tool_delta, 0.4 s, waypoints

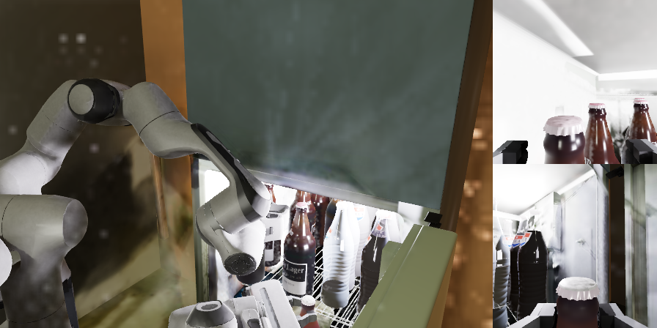R 129 551 703, 98 -4 18, 18 0 -98, 30. L 20 439 1017, 12 -9 99, 99 0 -12, 77. Camera 684, 0 31 95, 100 0 0

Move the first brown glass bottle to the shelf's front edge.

R501500500500500500470 L499494500498499500501
